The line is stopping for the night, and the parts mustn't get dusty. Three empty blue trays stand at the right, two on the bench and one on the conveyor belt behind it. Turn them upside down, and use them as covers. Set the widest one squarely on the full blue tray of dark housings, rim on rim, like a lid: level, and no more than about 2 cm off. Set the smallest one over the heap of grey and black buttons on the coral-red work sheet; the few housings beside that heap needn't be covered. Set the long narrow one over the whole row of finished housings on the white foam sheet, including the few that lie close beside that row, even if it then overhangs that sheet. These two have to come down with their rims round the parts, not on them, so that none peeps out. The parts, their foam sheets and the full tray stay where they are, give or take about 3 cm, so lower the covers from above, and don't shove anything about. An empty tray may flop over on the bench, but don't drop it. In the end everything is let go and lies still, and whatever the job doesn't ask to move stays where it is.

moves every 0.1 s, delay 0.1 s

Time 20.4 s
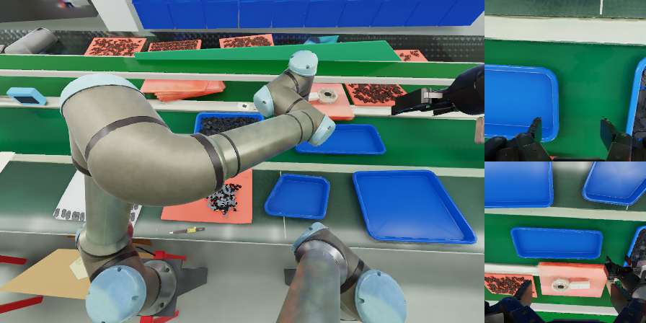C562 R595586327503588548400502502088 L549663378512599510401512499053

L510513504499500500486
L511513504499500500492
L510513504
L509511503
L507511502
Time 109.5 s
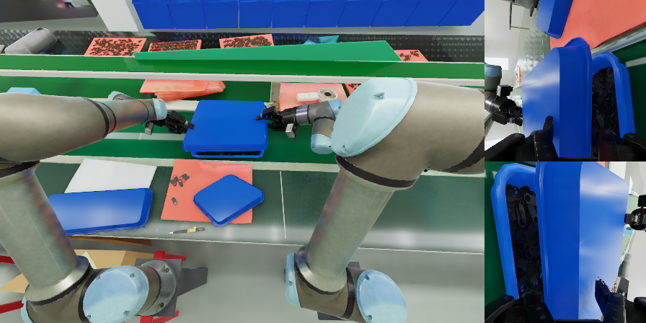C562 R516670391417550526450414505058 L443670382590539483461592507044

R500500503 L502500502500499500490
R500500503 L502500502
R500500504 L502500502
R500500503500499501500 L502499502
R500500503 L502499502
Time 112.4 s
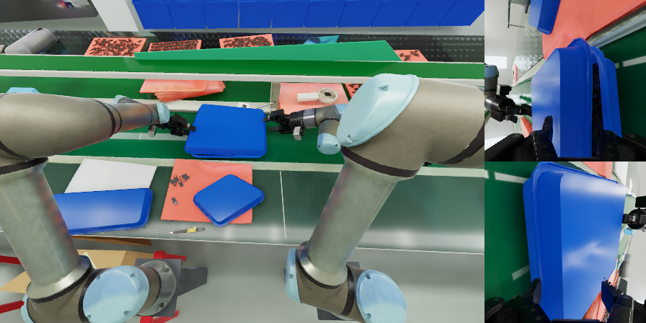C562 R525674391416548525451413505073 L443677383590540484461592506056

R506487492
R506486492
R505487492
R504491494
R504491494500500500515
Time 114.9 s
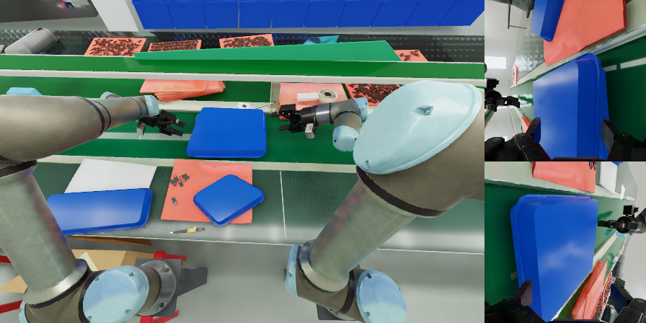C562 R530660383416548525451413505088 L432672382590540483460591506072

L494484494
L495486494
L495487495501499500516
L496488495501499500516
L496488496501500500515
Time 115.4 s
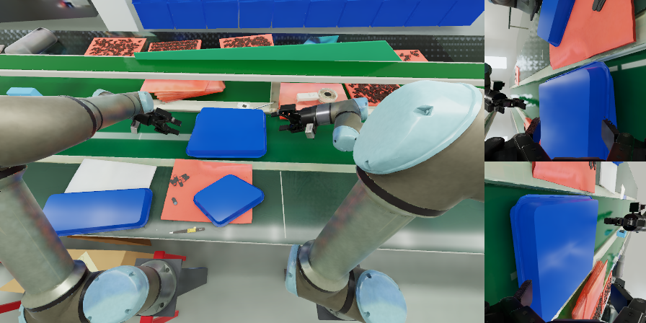C562 R530660383416548525451413505088 L430666380590540484460591506085

L497489497
L496490497
L496491498
L497491498
L497492498
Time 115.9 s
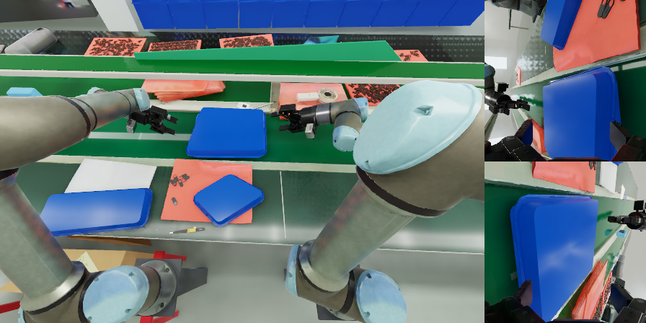C562 R530660383416548525451413505088 L429662378590540483460591506087

L497493498
L497494498
L498494499
L498494499
L498495499
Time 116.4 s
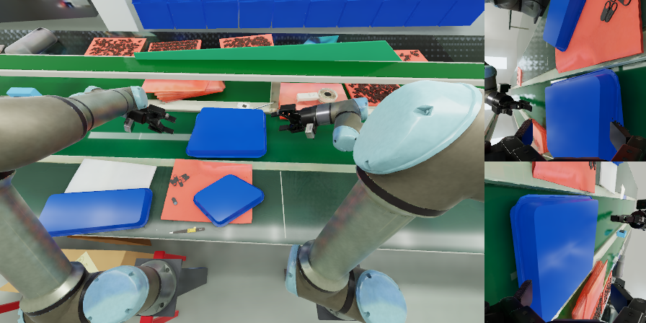C562 R530660383416548525451413505088 L428660377590540483460591506087

L498495499
L498495499
L498496499
L498496499
L498496499
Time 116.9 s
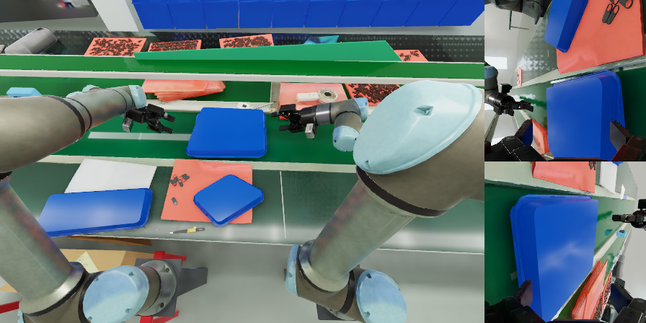C562 R530660383416548525451413505088 L428659377590540483460591506087

L498496499
L498496499
L499496499
L499495499
L499496499
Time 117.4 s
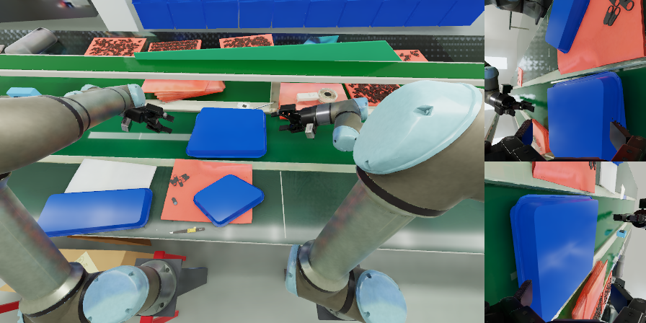C562 R530660383416548525451413505088 L428658376590540484460591506087

L498496499
L498497499
L498497499
L499498500
hold
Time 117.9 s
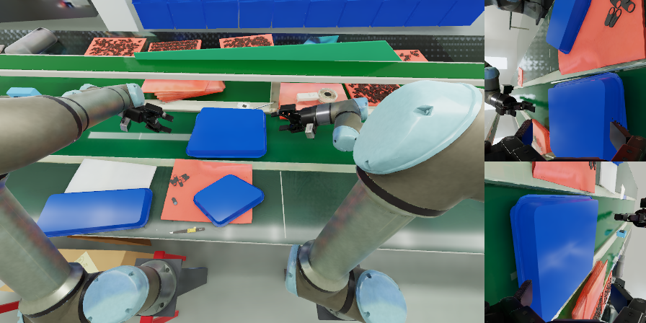C562 R530660383416548525451413505088 L427657376590540483460591506087

hold
hold
hold
hold
hold
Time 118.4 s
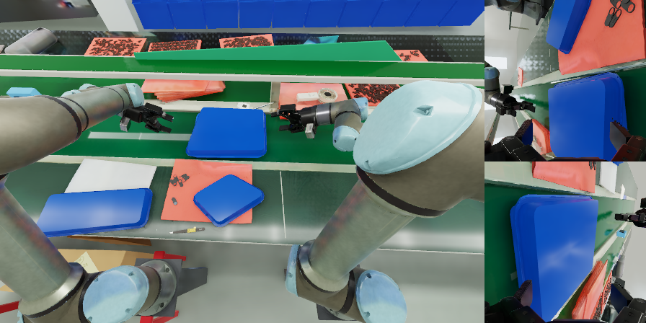C562 R530660383416548525451413505088 L427657376590541484460591506087

hold
hold
hold
hold
hold
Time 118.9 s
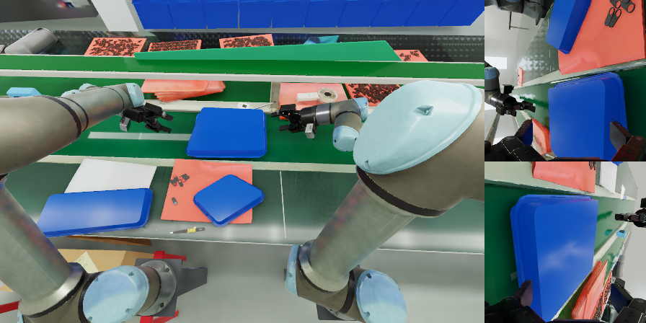C562 R530660383416548525451413505088 L427657376590541484460591506087

done
